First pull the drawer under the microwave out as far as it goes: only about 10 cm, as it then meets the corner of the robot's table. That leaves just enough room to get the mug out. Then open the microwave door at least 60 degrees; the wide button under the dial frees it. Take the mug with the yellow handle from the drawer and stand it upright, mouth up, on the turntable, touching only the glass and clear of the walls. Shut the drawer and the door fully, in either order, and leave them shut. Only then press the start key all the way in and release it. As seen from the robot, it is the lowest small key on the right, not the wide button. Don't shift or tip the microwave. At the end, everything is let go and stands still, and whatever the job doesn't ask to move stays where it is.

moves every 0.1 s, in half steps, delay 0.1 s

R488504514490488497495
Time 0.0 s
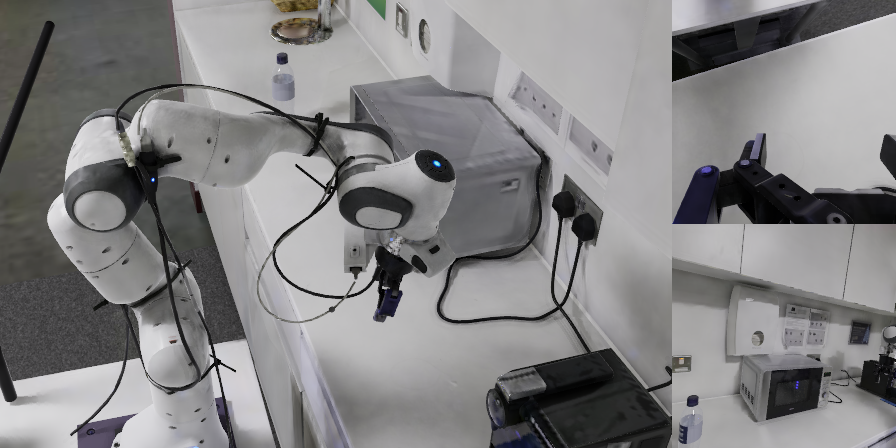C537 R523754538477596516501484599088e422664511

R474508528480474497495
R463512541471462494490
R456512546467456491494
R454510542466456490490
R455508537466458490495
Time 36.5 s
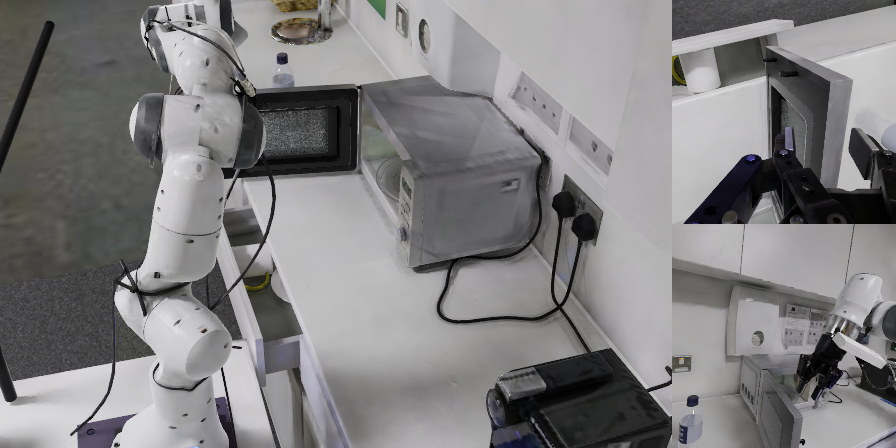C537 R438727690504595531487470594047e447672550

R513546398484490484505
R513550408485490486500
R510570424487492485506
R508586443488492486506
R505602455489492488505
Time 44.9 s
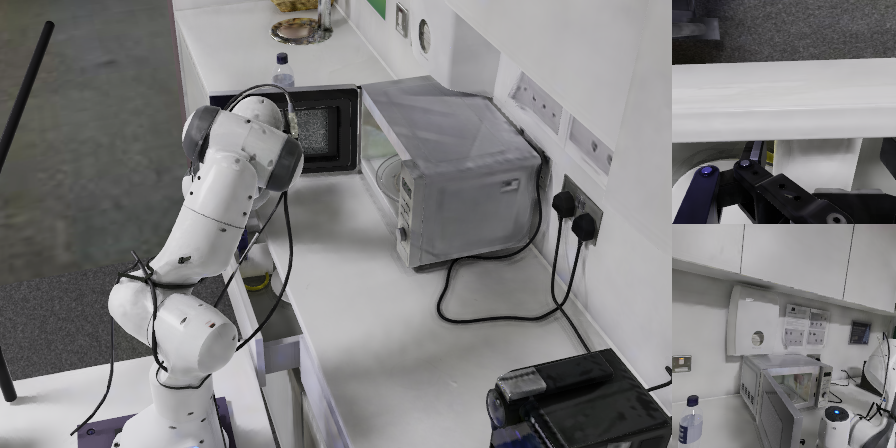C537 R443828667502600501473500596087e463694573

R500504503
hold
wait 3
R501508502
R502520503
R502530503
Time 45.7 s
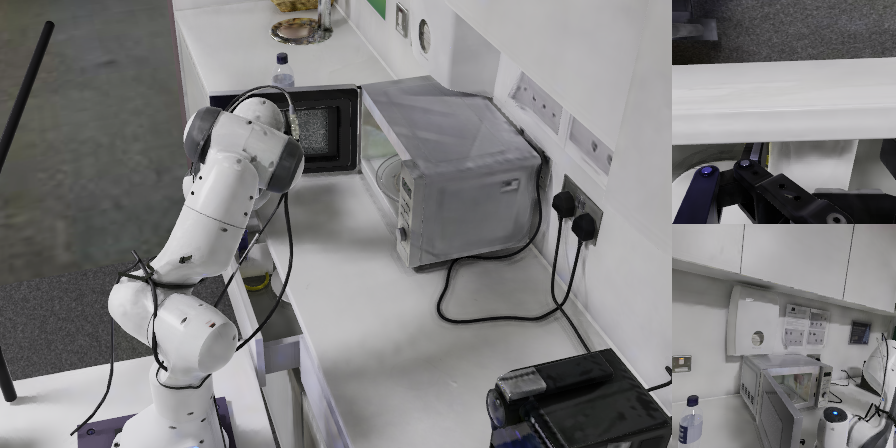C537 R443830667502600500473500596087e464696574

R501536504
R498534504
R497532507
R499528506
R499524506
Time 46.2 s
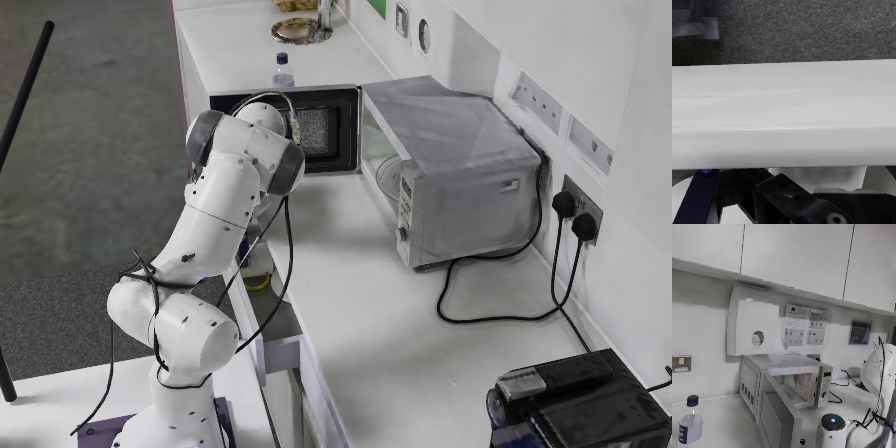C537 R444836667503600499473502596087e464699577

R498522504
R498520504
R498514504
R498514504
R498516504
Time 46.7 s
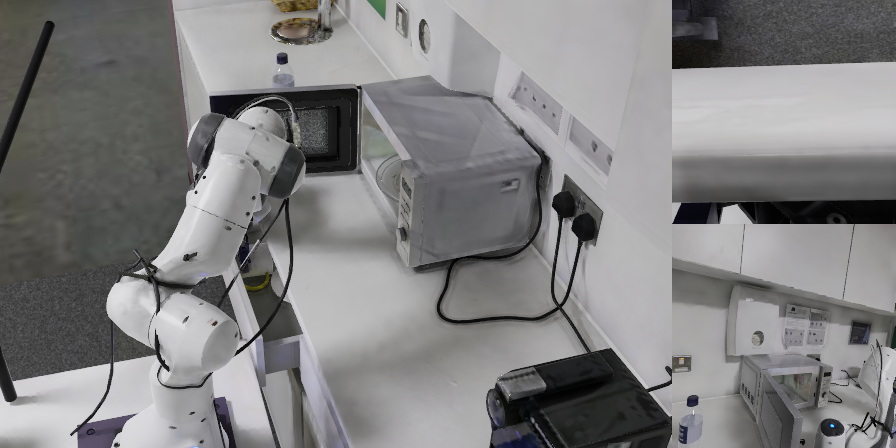C537 R444839667503600499473502596087e464701578

R497514502
R497512502
R497510502
R500506503
R500502503
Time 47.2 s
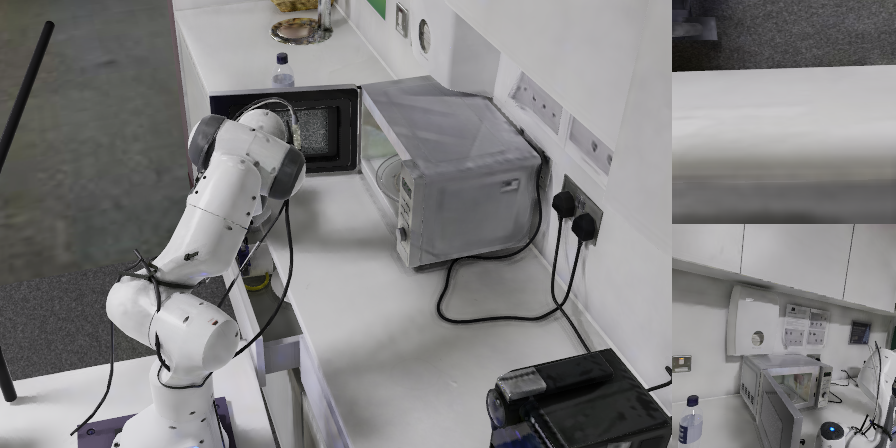C537 R444842667503600499473502596087e464702579

hold
hold
hold
hold
hold
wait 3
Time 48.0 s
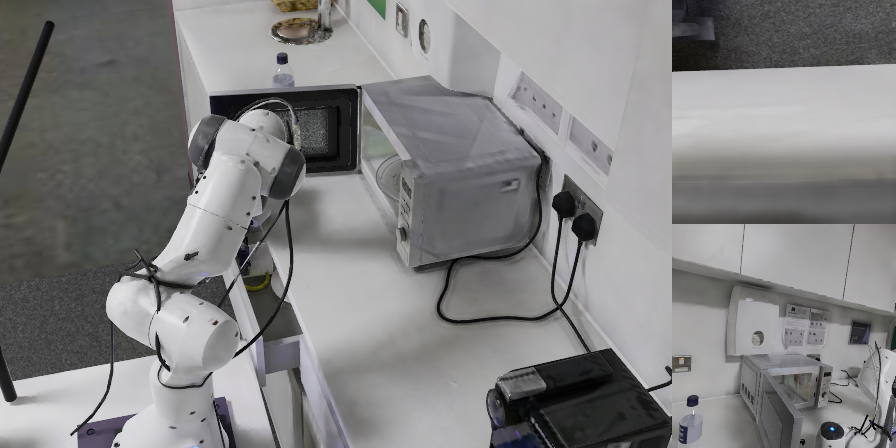C537 R444842667503600500473501596087e464702579

R499502498500502500460
R499502498500502500460
R499502498500500500460
R500502497500500500460
R500502497500500500460
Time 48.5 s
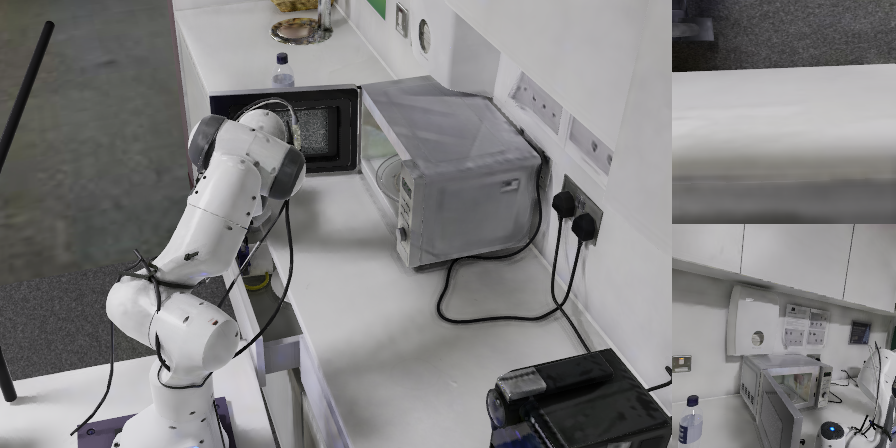C537 R443842668502600500473500596083e464702579

R500502497500500500460
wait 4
R510488500505498489490
R518474502507494478490
R524460503508492470490
R527448500509492464490
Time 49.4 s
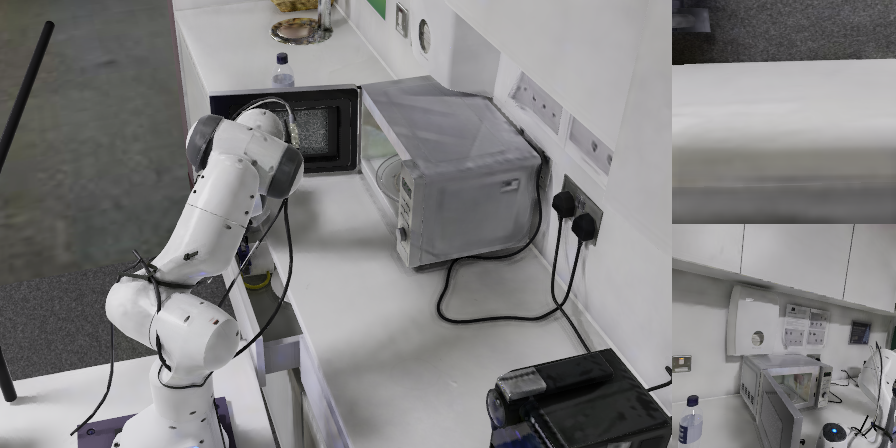C537 R445842669507600503472499596083e462702579

R529438499509494467490
R529428499508498470490
R530424498508500473490
R531424495506500474490
R530426491504500475490
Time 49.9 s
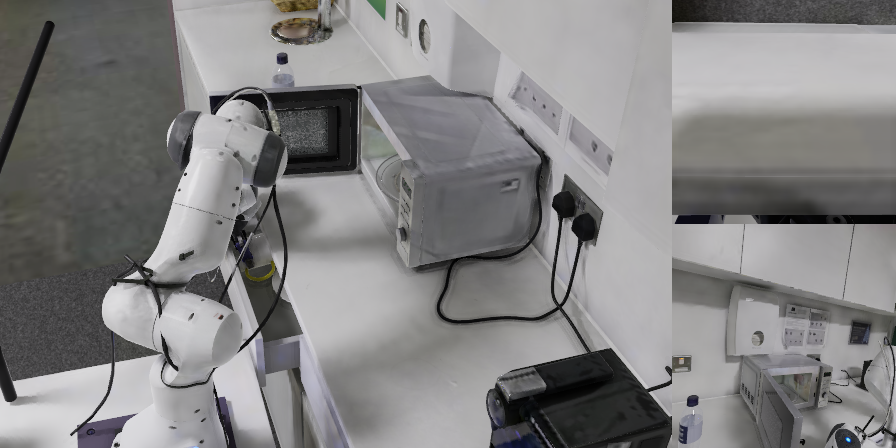C537 R448837671523597509468499595083e455698579

R529428489504502475490
R529428489505502472490
R533420494505502469490
R534412496507502465490
R536404499510502459490
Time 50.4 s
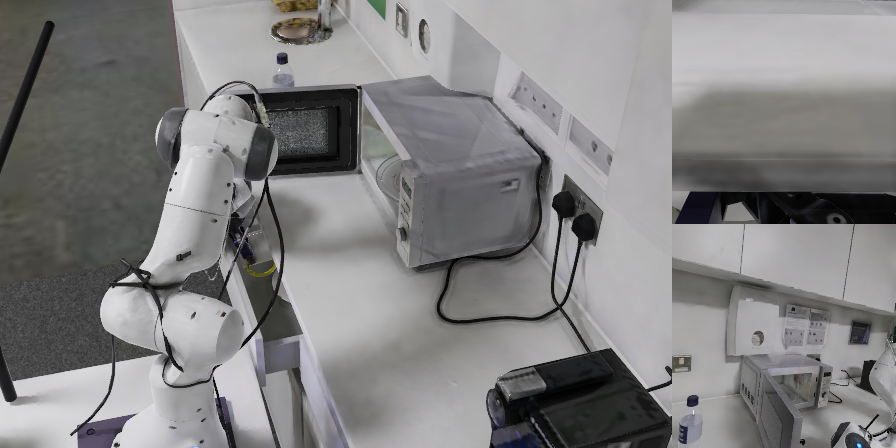C537 R449833670532594512468499595083e450695578

R536400499512502458490
R533402499513502456490
R532402500513502456490
R533400501513504456490
R534398503513504456490
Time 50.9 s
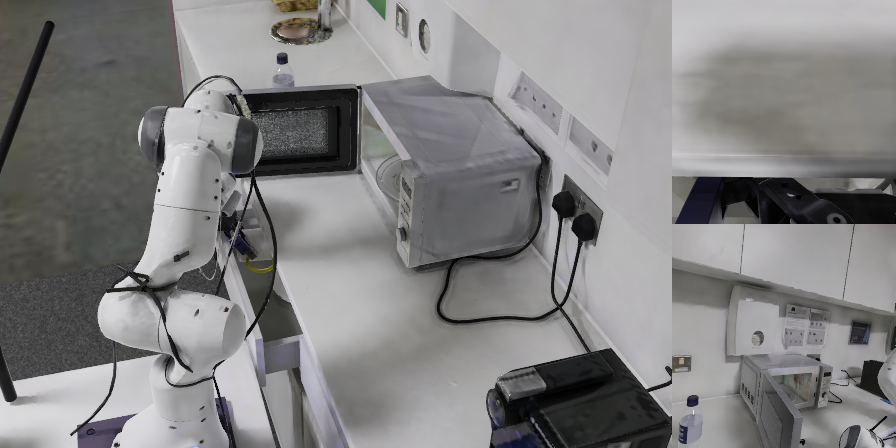C537 R451828670550585517468500595083e443692577

R537396503513502456490
R538400505512502462490
R538406505511502468490
R537414503509502474490
R534422503506502481490
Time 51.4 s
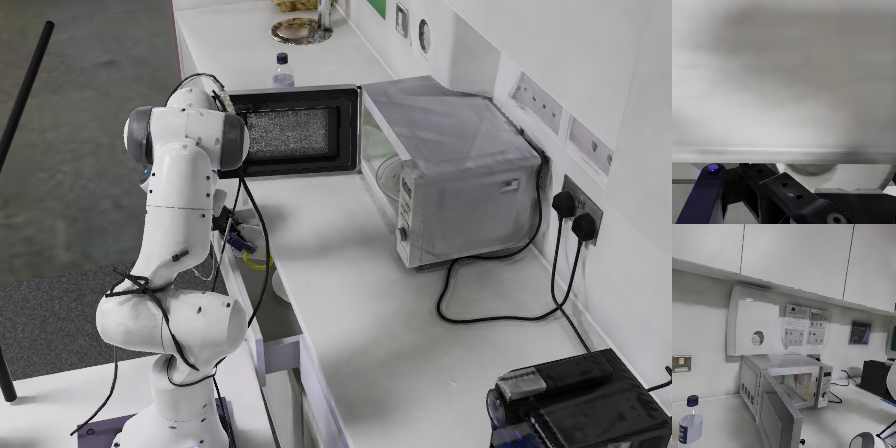C537 R451823671563574522468500595082e438691577

R528438498503502490490
R522450497500502497490
R518460495498502504490
R515466494496502508490
R511472492494502512490
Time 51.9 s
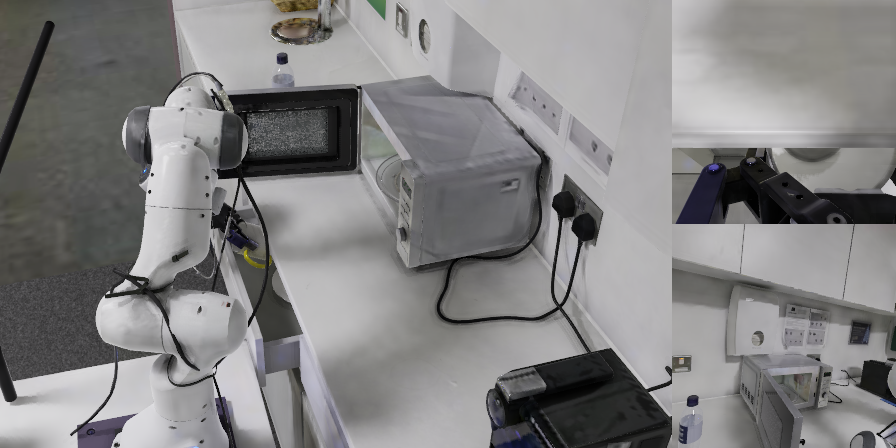C537 R452822671563575522468499595082e438690577

R506476488490502514490
R499480488490500517490
R495482489490500514490
R495478489487498524490
R493474490485498535490
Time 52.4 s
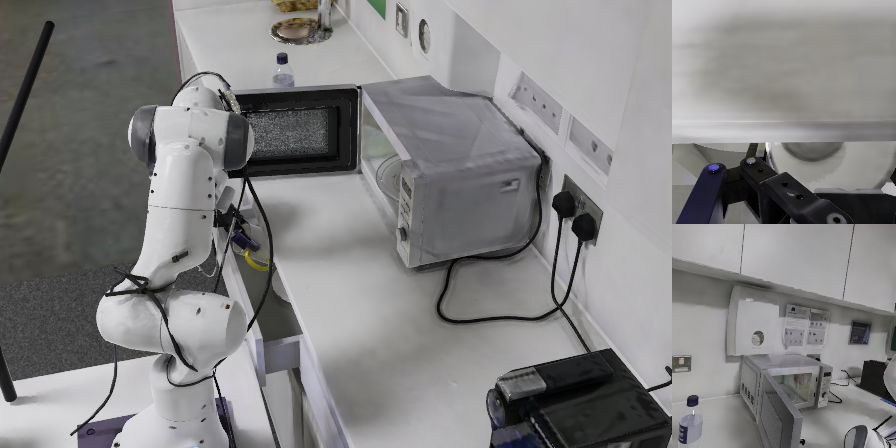C537 R453824671556581519470498595082e441690576

R496470491482498544490
R501464492482498547490
R503464493487496534490
R498466494492496520490
R491470494494496509490
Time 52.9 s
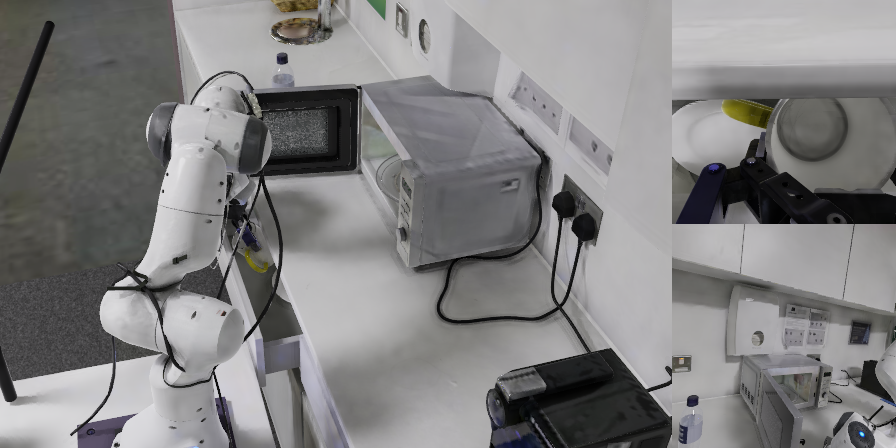C537 R454824671535593512471499596082e449689574

R484472492496496505490
R485472493497496502490
R491472491
R494472492
R496472491
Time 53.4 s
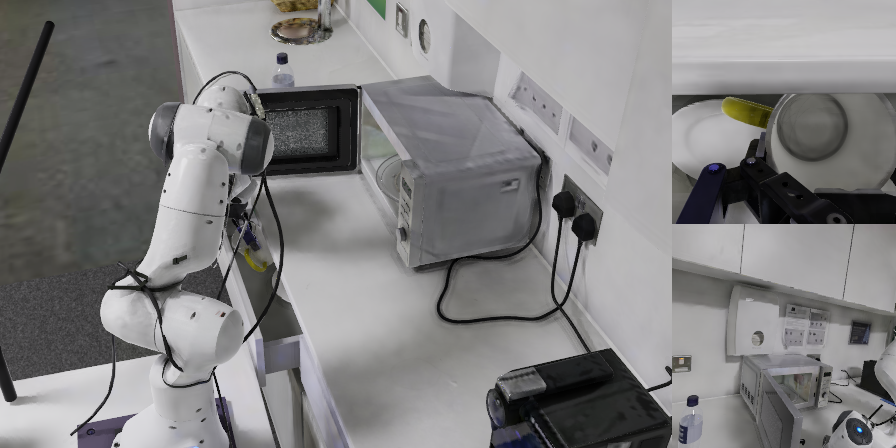C537 R452823671533594512470499595082e449689573

R496472491
R496472491
R496472491
R496472491
R498474490
R500478490
R505486489
R504496492
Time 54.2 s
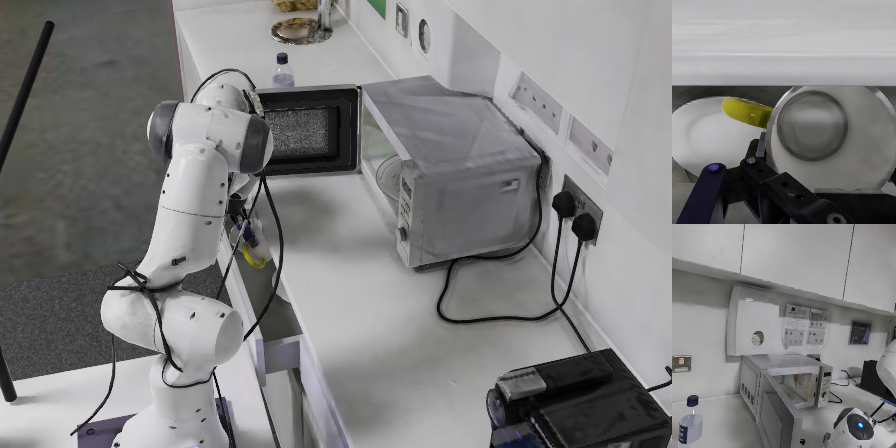C537 R451820671532594512468499595082e449687572

R503502493
R502504496
R502502496
R503502498
hold
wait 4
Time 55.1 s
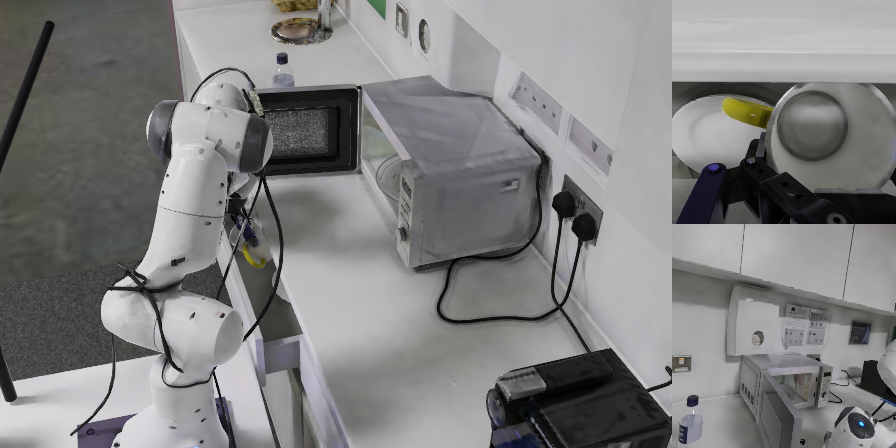C537 R452820670532594511468499595082e449687571

hold
hold
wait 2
R501500504
R497498502496500512490
R494496499491500526490
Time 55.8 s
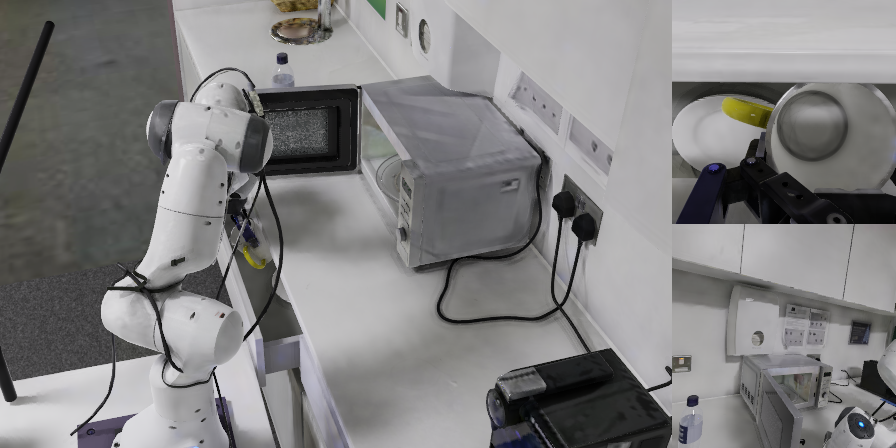C537 R451820669532594510469500595082e450687571

R493488500493500522490
R494484502498500514490
R486482500
R479478498
R480474497
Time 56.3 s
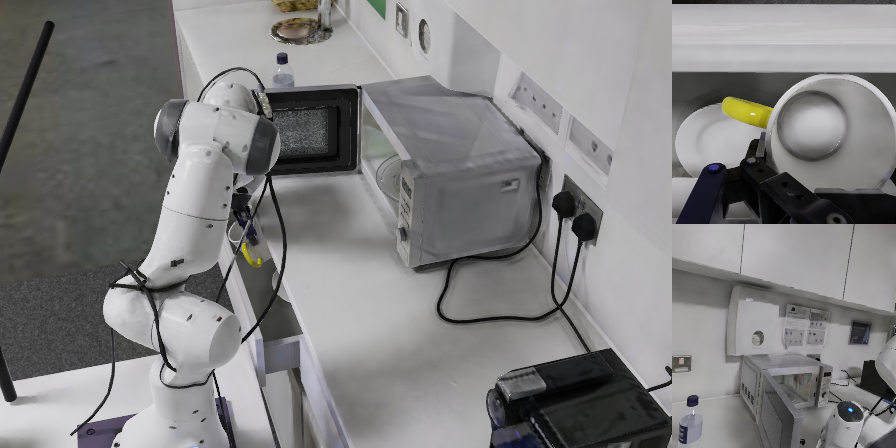C537 R451818669523597507469500595082e453686570

R481472494
R479472491
R482474488
R482472485
R484468484
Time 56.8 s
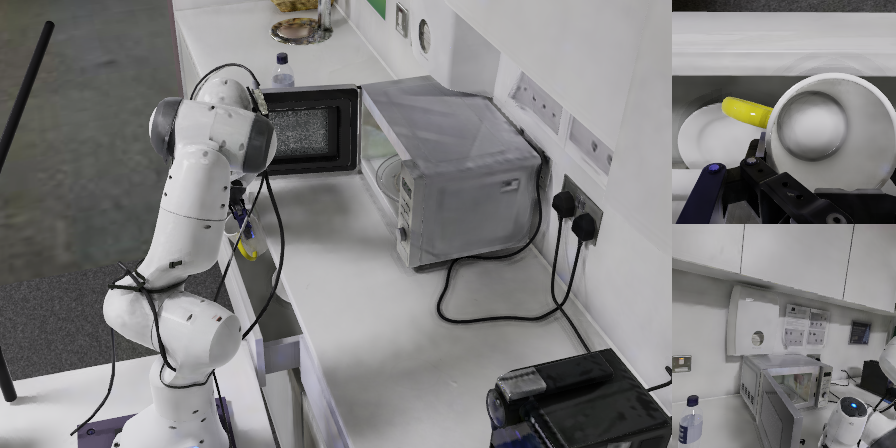C537 R448813669522597507469500595082e451684568

R483464483
R483460483
R479456481
R478450479
R475446478
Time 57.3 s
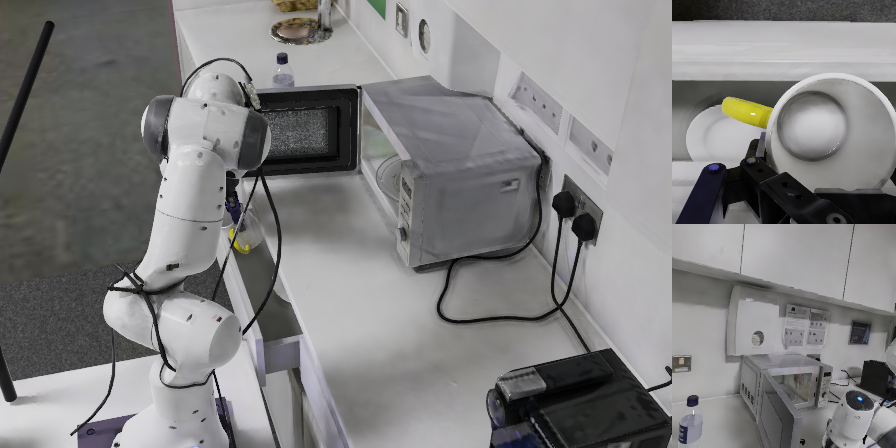C537 R443805668522597507469500595082e448680564

R475442478
R471436476
R469432477
R466424475
R463420475
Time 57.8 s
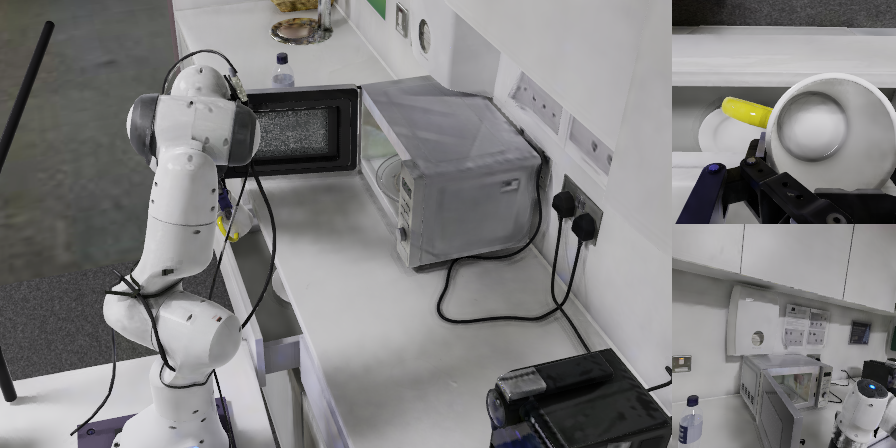C537 R437795666522597507469500595082e445676559

R476442480
R492464486
R505486489
R510500493
R509504496
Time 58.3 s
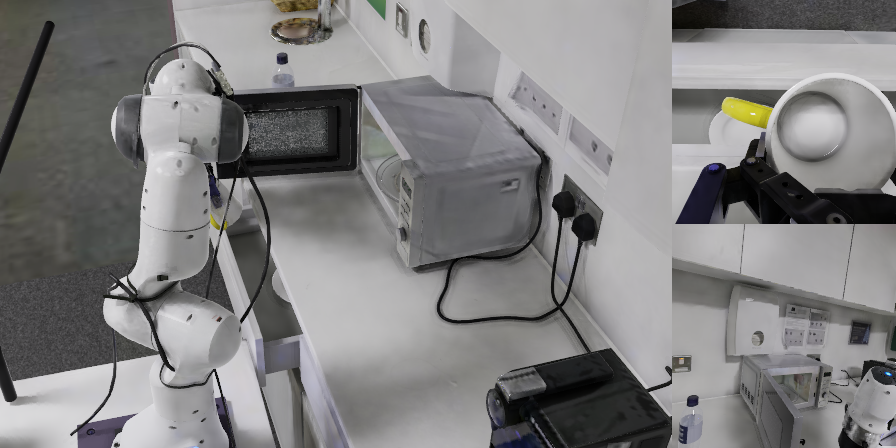C537 R432786663522597507469501595082e441672553

R509502499
R508500501
R507498503
R505498504
R502498503
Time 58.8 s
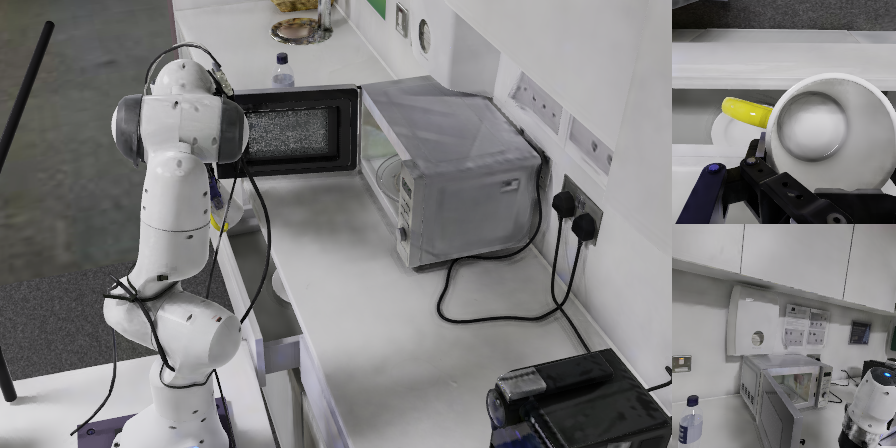C537 R433787663522597506469501595082e441672553

R502498503
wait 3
R503486500497482500490
R505474497493466497490
R508464494489454498490
R510458490488450496490
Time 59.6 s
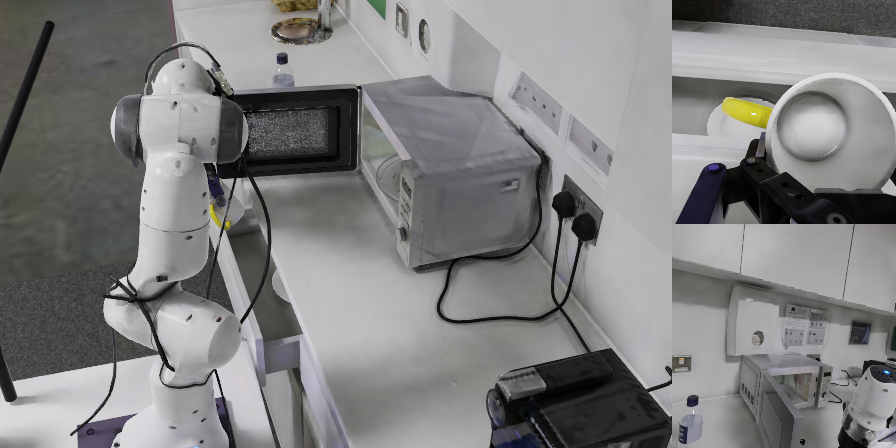C537 R434784663522597507457503590082e441671551

R514458485485448496490
R516458481482448495490
R518462480482446495490
R519464482482446495490
R523466484482446495490
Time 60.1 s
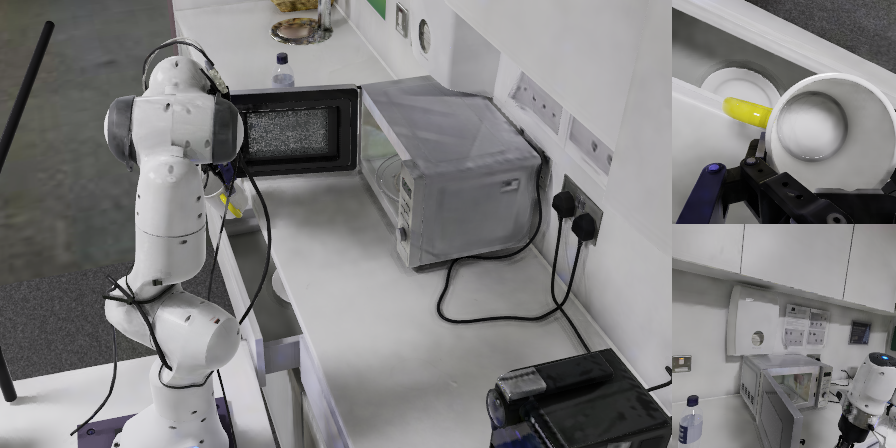C537 R438777662522597506429511570082e439669547

R525466483482446495490
R528468485482446495490
R531470485482446495490
R532472487482446495490
R532474487482446495490
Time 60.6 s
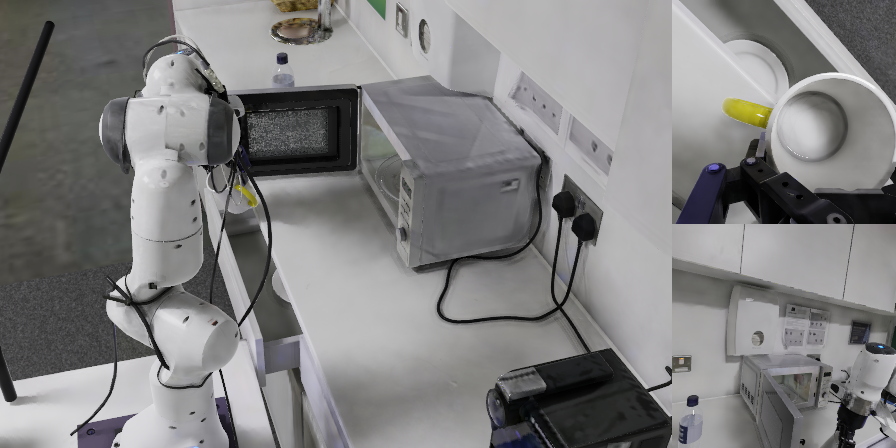C537 R444772659523597504410519540082e439668543

R534474489482446495490
R535476487482446495490
R536478489482446495490
R539480490482446495490
R540482491483446497490
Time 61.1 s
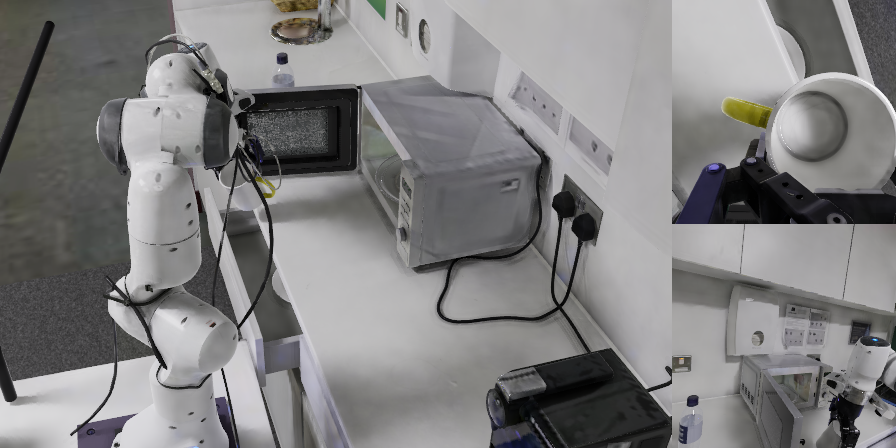C537 R450769657524597503403524508082e438667541

R542482490483446497490
R543486492483446497490
R545488491482446495490
R546492492482446495490
R547494491482446495490
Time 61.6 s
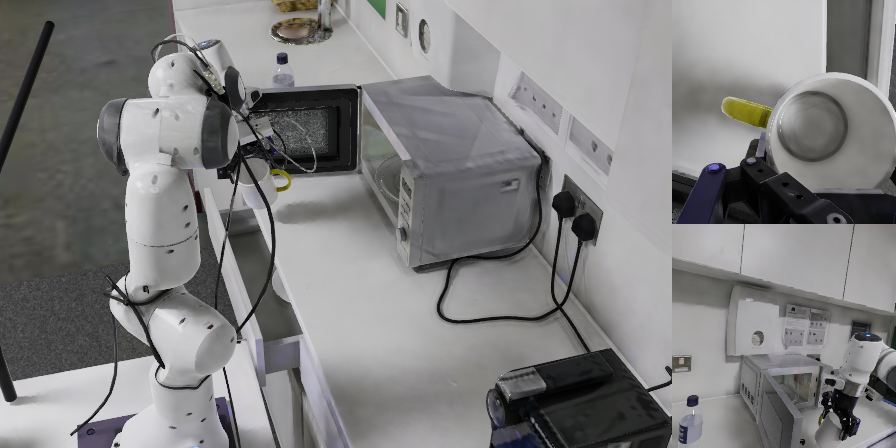C537 R458767656525597502407524471082e439666540

R549496493482446495490
R551498493484446494490
R551500496484446494490
R552504498484446494490
R553508499485446493490
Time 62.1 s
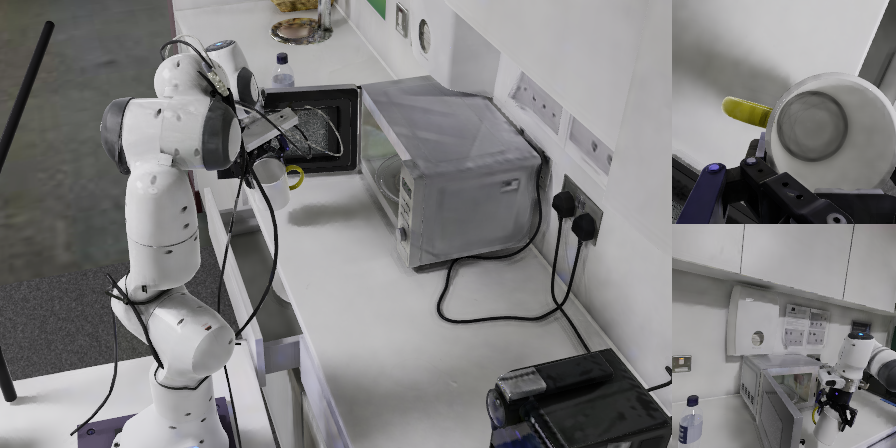C537 R467767654525597501426520436082e440666540

R553512502485444493490
R552516505487444492490
R551520510487444492490
R549526514488444494490
R547530518488442494490
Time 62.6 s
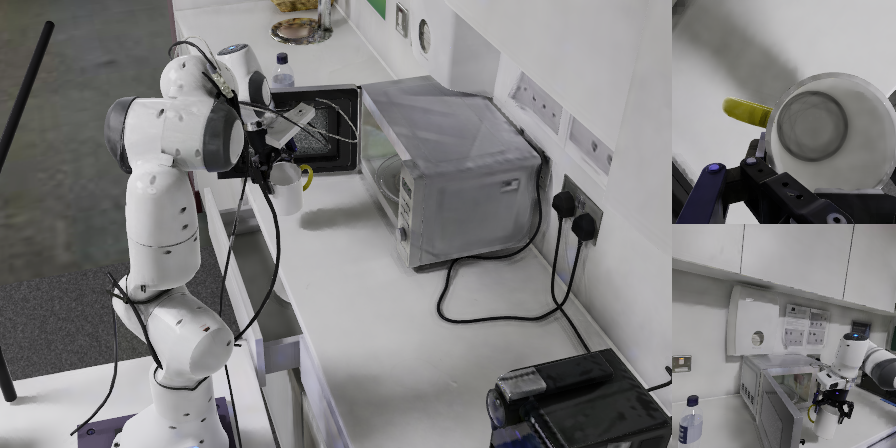C537 R474768652527596500449514415082e441667540

R547534521488442494490
R545538522488442494490
R543542523488442494490
R542544524489444495490
R537544525489446495490
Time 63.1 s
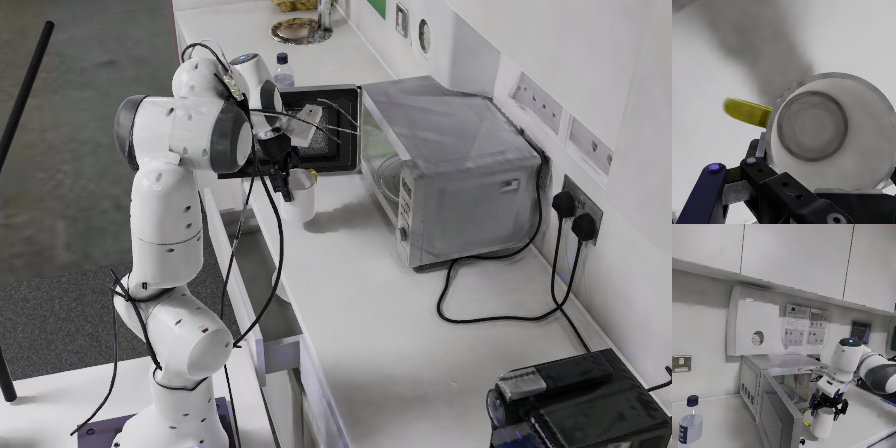C537 R482774652529596500486505401082e445668542

R533542526492450496490
R527536525492458496490
R519532523498472497490
R513530522500484497490
R509526523503492498490
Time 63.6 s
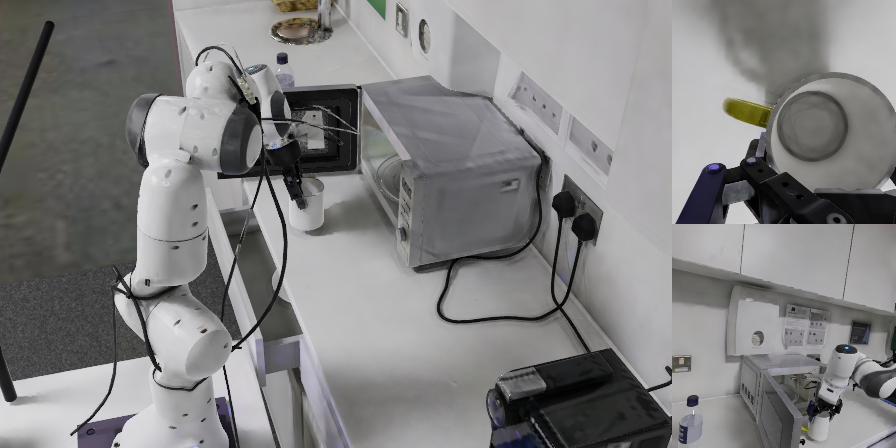C537 R486780653530595501508499400082e448669544

R508526521503494498490
R507528520503496498490
R508528519
R507524520
R507518520
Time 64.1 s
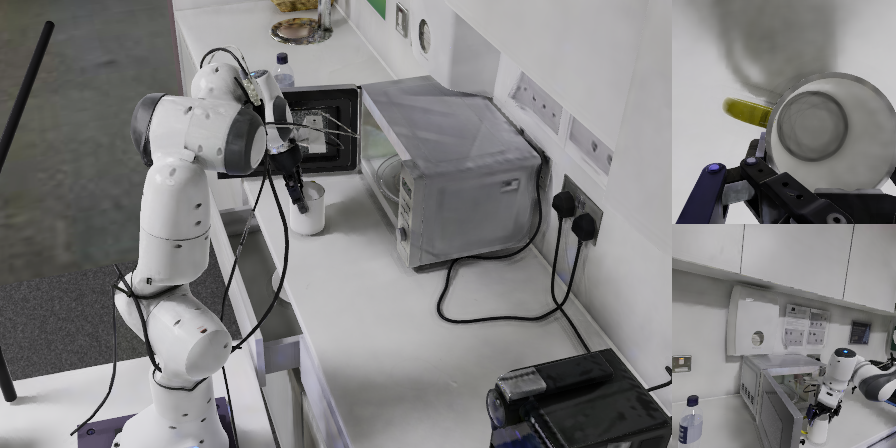C537 R486783653530596501510498401082e450670545

R505514521505498497490
R505510521505498497490
R505510521505500497490
R504510519
R504510519
R504510519
R504510519
R504510519
